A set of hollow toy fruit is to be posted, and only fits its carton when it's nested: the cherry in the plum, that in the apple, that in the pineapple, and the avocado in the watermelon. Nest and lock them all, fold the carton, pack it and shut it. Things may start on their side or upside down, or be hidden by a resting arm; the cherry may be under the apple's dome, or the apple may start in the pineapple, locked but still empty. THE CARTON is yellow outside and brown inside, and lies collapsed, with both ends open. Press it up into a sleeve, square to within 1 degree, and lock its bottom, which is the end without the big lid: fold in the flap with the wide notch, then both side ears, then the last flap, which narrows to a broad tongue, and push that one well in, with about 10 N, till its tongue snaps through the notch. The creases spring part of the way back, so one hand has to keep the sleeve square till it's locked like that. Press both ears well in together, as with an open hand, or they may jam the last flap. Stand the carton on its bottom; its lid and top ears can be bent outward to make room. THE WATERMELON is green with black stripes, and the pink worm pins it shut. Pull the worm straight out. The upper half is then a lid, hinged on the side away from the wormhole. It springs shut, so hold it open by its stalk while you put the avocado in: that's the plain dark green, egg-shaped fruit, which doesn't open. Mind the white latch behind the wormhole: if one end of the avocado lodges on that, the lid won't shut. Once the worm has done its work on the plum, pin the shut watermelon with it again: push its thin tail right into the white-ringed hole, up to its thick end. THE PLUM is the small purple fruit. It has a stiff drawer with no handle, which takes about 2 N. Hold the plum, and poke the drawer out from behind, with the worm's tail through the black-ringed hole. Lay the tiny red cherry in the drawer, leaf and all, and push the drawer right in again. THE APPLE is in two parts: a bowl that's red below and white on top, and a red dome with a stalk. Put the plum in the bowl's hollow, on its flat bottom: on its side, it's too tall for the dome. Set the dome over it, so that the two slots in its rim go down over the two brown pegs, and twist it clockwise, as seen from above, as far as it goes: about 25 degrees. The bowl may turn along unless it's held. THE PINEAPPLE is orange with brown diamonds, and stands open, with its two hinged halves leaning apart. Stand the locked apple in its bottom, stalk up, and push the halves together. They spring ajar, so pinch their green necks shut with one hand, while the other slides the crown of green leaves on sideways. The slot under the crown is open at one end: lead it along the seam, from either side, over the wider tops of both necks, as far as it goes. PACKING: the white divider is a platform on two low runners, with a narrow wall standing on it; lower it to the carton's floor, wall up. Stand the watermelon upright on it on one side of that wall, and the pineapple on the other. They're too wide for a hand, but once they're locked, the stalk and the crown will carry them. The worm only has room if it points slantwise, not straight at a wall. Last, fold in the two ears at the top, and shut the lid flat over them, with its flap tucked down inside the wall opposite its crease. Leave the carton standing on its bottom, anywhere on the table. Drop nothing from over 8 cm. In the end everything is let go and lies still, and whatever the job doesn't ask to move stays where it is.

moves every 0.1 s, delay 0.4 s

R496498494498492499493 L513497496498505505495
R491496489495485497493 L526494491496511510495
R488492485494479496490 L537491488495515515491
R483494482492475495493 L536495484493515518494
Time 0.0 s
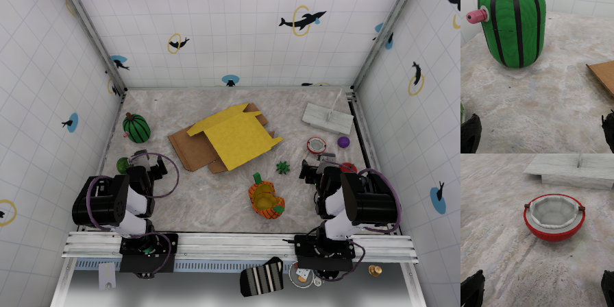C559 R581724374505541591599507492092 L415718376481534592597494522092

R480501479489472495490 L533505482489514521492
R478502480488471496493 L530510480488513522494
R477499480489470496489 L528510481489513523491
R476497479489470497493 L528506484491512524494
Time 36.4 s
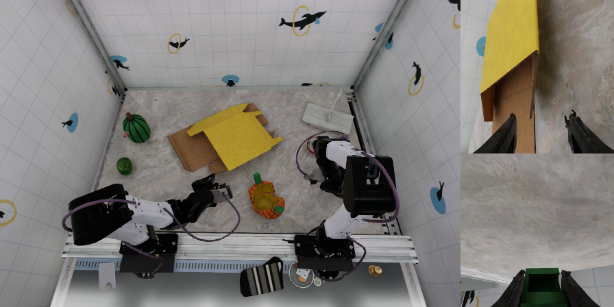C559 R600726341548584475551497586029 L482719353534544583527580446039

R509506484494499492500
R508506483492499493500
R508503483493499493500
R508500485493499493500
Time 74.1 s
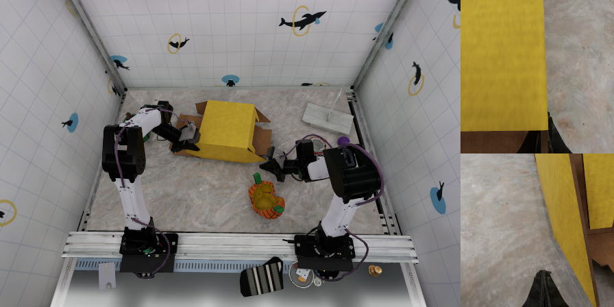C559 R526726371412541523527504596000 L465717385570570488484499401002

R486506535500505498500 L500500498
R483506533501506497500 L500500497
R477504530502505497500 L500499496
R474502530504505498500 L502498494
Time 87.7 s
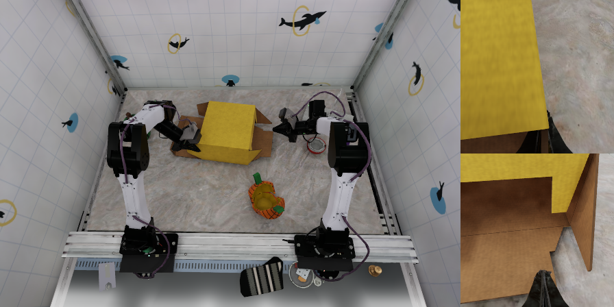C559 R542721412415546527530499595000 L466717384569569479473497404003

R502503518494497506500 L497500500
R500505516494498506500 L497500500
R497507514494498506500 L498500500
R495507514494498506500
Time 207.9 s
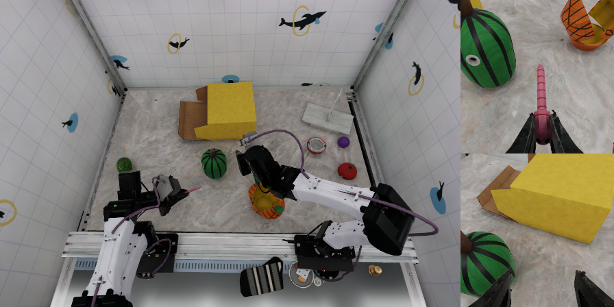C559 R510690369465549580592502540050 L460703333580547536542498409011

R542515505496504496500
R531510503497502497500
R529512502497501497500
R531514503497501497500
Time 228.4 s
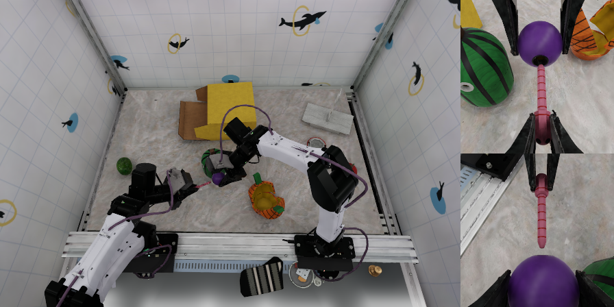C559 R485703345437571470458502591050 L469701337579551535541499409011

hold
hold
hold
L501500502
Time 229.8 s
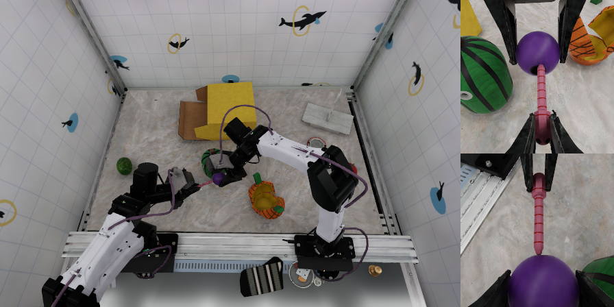C559 R486703345438572470458502591050 L471699337579549535541499409011

R497496498 L501502502
R497496498 L501502502
R497496498 L501502502
R497496497 L501502501
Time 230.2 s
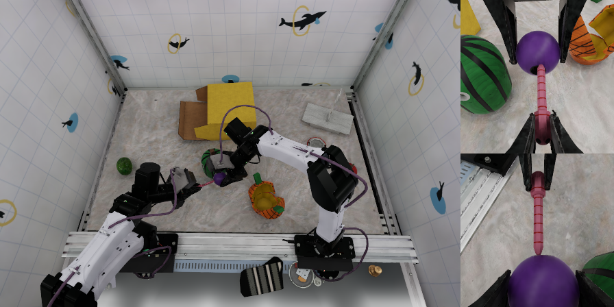C559 R487704345439573470459503591050 L471700337579550535541499409011

R496496497 L500502501
R496496497
R496496497
R496496497
R496496497
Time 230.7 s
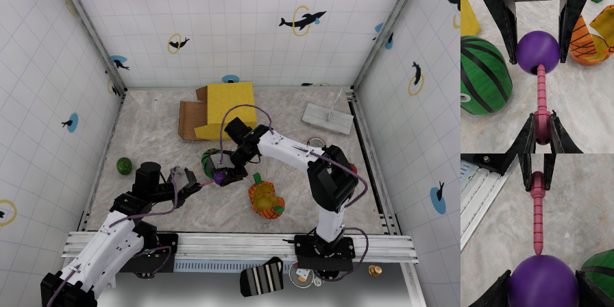C559 R487704346438573470459503591050 L471700338579550535541499409011

R496496497
R497496497 L499502501
R496496497 L499503501501500500490
R496496497 L499504502
R497497497 L499505503501500500490
R496496497 L501505504
R496496496499499503500 L503504504
R496496496499498503500 L504505502
R495496495499498503500 L504506501500500500490
R495496494499498503500 L503505500
R494495493499498504500 L502505500
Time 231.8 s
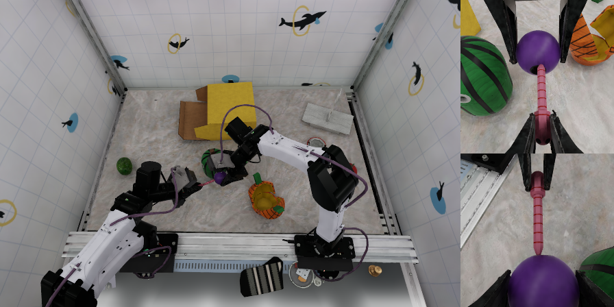C559 R487704346439574471460502592050 L472700338579550535541498409011

R493494493499497504500 L502504500
R493494493499497504500 L502504500
R493494493498497504500 L502504500
R493494493498497504500 L501504500
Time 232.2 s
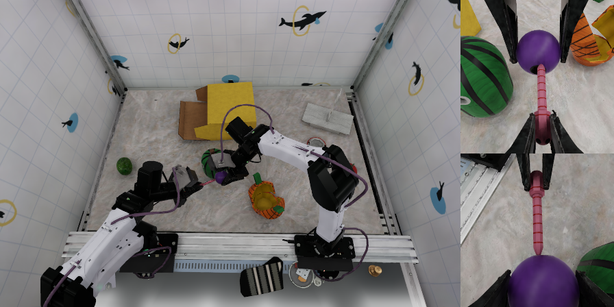C559 R488705347439574472461503592050 L472701339579550535541499409011

R492494493499497505500 L501504500
R492494493499497505500 L501504499
R492494493499497505500 L501504500
R492494493499497505500 L501504500
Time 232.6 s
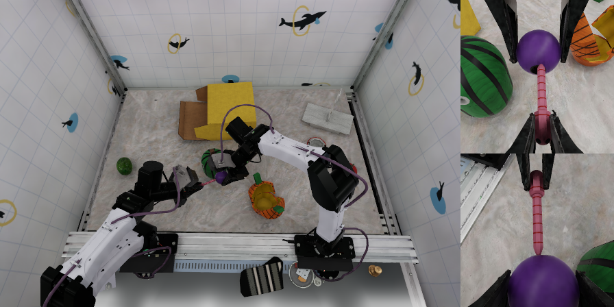C559 R488705347440575472461503592050 L473701339579551535541498409011

R492494493499497505500 L501504500
R492494493499497505500 L501503500
R492494493499497505500 L501504499
R492494493499497505500 L501504500
R492494493499497505500 L500505501502501499490
R492494493499497505500 L500506503502500499490
R492494493498497505500 L500507504
R492493492498497505500 L502506503
R491493491498497505500 L504505503
R491493490498497505500 L505506501
R490492490497496506500 L505506500499500500490
R490491489497496507500 L504505500
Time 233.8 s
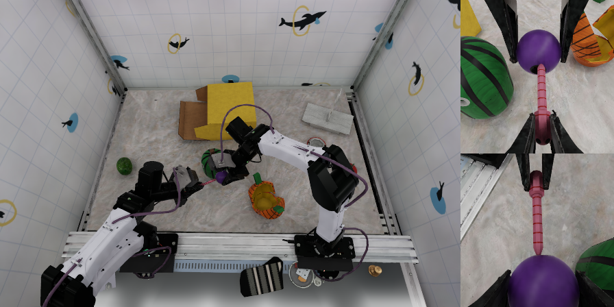C559 R488705347440575473461502592050 L473701339579550535541499409011

R488490489497496507500 L503504500
R487490489498496508500 L502504500
R487490489497495508500 L501504499
R487490488497495508500 L501504499
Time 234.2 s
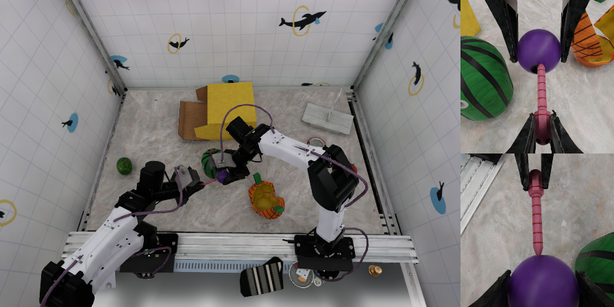C559 R489706348441577474462503593050 L474702340579550535541498409011

R487490488497495508500 L501504499
R487490488497495508500 L501504499
R487490488497495508500 L501504499
R487490489497495508500 L501504499
R487490488497495508500 L501503499
R487490488497495508500 L501503499
R487490488497495508500 L501504499
R487490488497495508500 L501504499
R487490488497495508500 L498505495500501501490
R487490488497495508500 L495506491499502501490
R487490488497495508500 L493505490
R487490488497495508500 L490507488
R488491489498496507500 L489508486497502501490
R490492491498497506500 L489508486497502501490
R494495493498498504500 L492508488497502501490
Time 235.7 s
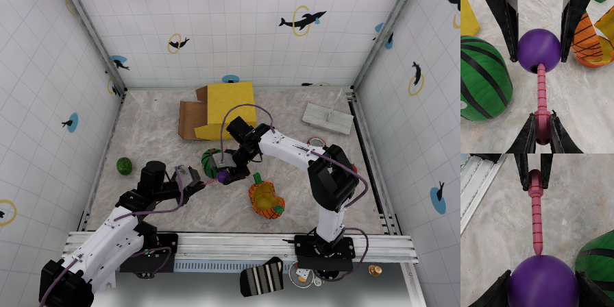C559 R489706348441576474462503593050 L474702340579550535542498409011

R497496495499498502500 L492507490498500501490
R498498495 L490505493499499501490
R499498497 L491507494
R501500498 L493508495
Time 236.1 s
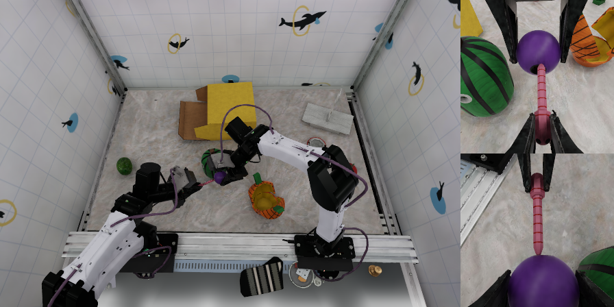C559 R487704346438573471460502592050 L471700338580548536542499409011

R503501499 L495508496
R503501499 L495509496
R503501499 L496509496
R503501499 L496509496
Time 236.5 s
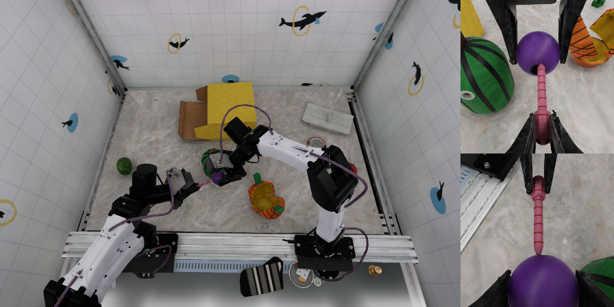C559 R485703345436571470458501591050 L470700337580547537542499409011

R504501499 L496509496
R504501500 L496508497
R503501501 L497508498497499501490
R503501503 L498506498
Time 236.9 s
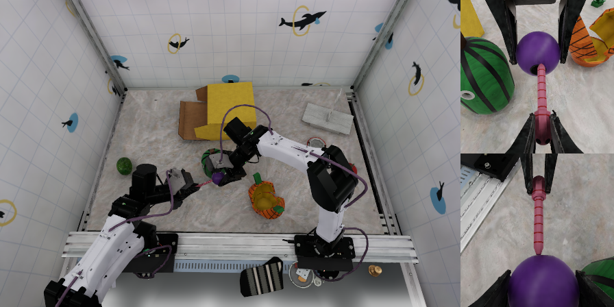C559 R485703345436571470458501591050 L470700337580547537542500409011

R506504508502503497500 L499502499
R505503508502503498500
R505503508502503498500
R505503508502503498500
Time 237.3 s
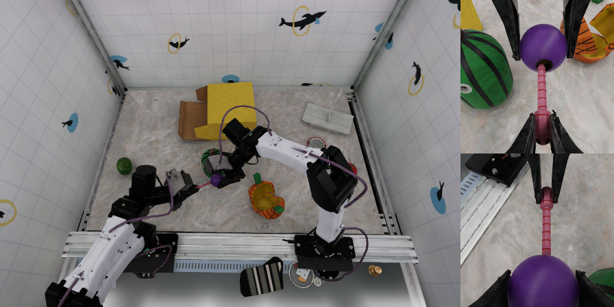C559 R484702343436570467456502590050 L469701336580548536542499409011

R505503507502503498500
R504503506502502498500
R503503505501502498500
R503502504
R503502503
R502502503 L502498500
R502502503 L502497500
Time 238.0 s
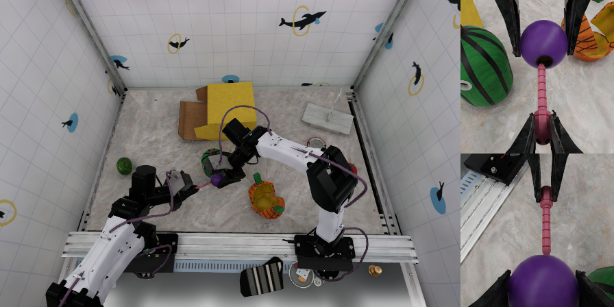C559 R484702343436570467456502590050 L469702336579549536543498410011

R502501502 L502497500
L502497500
L502497500
L501497500
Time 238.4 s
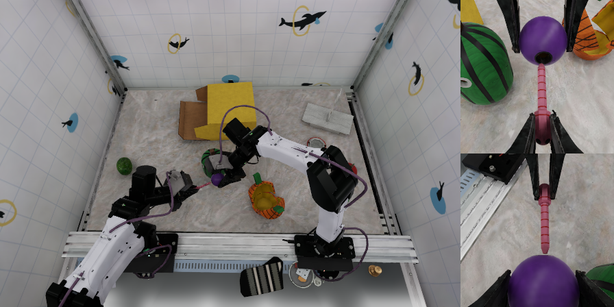C559 R485703344437570468457502590050 L468702336579549536543498410011

L501497501
L502497503502500500490
L504496505502499499490
L505496506
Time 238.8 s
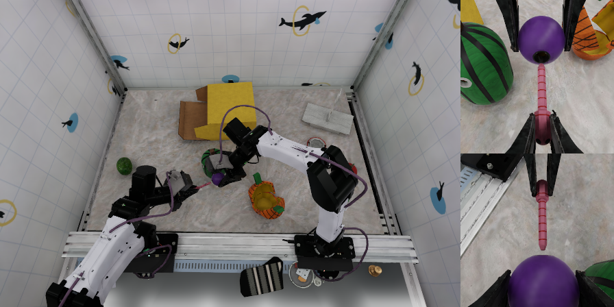C559 R485703345437571469457501590050 L468702336579549536543498410011

L505497507
L505499507
L505500507
L505502505499499500490
L505503504
L503503504
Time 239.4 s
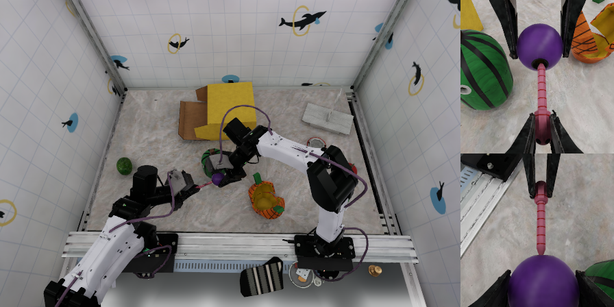C559 R485703344437571469457502590050 L470701337580548537542499409011

L502502504
L501501503
L501501503
L500501503
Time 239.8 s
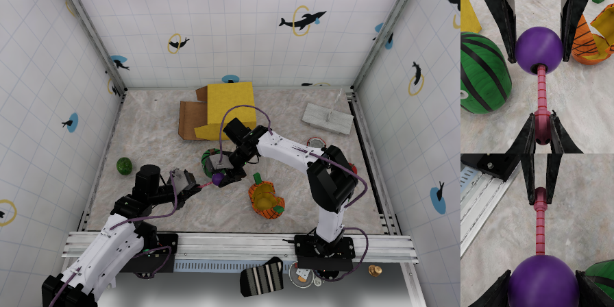C559 R485703344437571469457502590050 L471702337580549536542499409011

L500501503
L500501503
L500501502
hold
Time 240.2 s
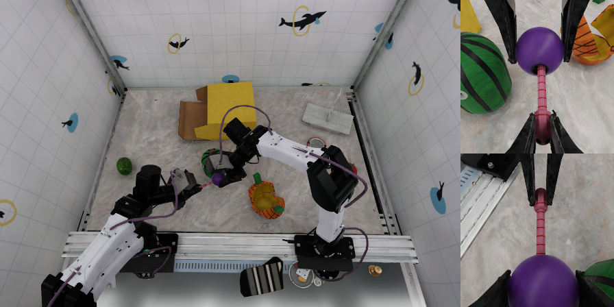C559 R485703344437571469457502590050 L472702337579549536542499409011

R499500498
R499500498
hold
L505497507502499500490
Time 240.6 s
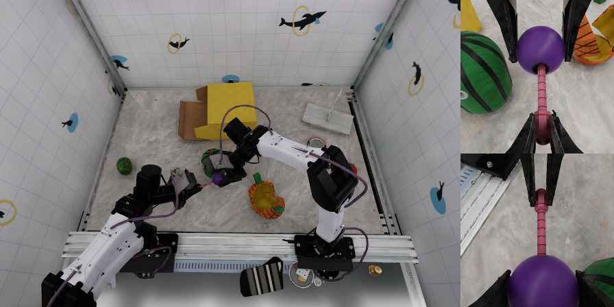C559 R485703345437572469458502591050 L472702338579549537543498410011

L510494512503497499490
L513494514503497499490
R498499498 L514493513503498498490
R498499498 L514494512502498498490
R498499497 L515494511502498498490
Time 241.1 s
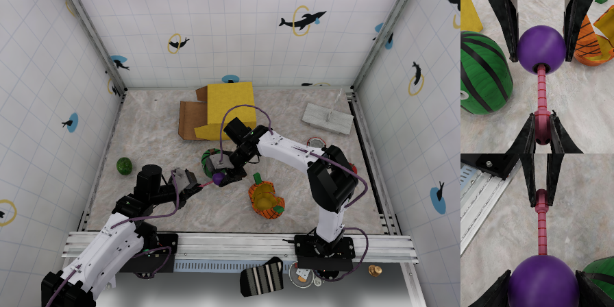C559 R486703345437572470458502591050 L472702338579549537543499410011

R498499497 L515496508501499500490
R498499498 L514499505500501501490
R497498498 L509498503
R496497499 L505497503
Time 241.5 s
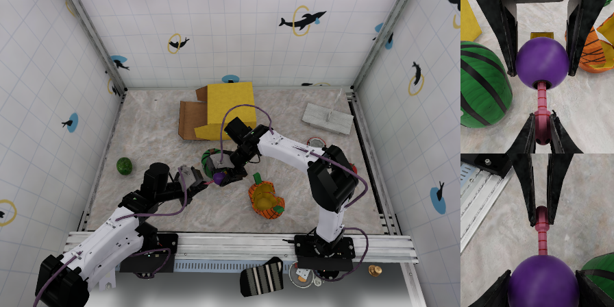C559 R486703345438572470459502591050 L477702341579548537543499410011

R495495499501499503500 L501501496497502502490
R495495499500499503500 L500505490495504503490
R495495499500499503500 L492505486495505503490
R495496499500499503500 L485505481495505503490
